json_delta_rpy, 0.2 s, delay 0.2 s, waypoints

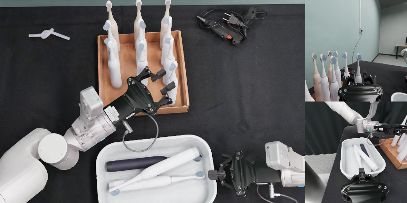R 368 -120 76, 3 96 -29, 100 -4 -1, 0. L 547 -20 151, 54 -83 15, -84 -54 2, 27. Camera 171 7 978, 37 0 -93, -1 -100 0

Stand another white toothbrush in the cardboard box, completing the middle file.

{"right": {"position": {"x": -0.5, "y": 0.6, "z": 0.2}, "rotation": {"roll": -0.3, "pitch": 0.3, "yaw": -0.6}}, "left": {"position": {"x": -9.0, "y": 11.2, "z": 2.6}, "rotation": {"roll": -2.7, "pitch": 11.8, "yaw": 1.2}, "grip": 0.40}}
